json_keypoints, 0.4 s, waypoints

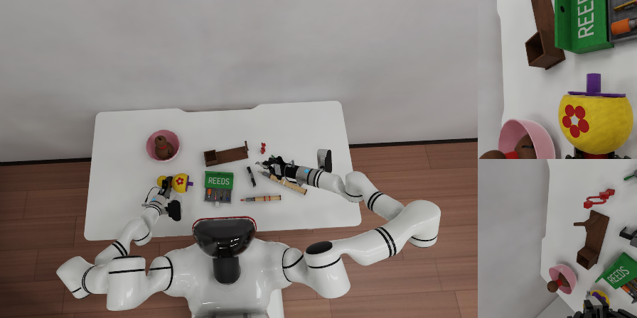R 339 -151 253, 41 74 -53, -66 -15 -73, 11. L 341 247 63, 69 -13 -71, -70 12 -70, 30. Camera 42 -31 1300, 30 -2 -95, -6 -100 0
{"right": {"points": [289.4, -240.0, 316.9, 349.1, -148.7, 264.7, 328.8, -153.4, 242.2]}, "left": {"points": [257.8, 263.0, 147.9, 323.3, 250.2, 45.1, 358.4, 244.2, 80.4]}}

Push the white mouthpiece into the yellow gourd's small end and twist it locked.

{"right": {"points": [289.4, -239.9, 316.9, 345.6, -149.4, 260.8, 332.3, -152.5, 246.1]}, "left": {"points": [258.3, 260.2, 158.9, 334.5, 240.2, 67.8, 348.2, 248.6, 79.7]}}
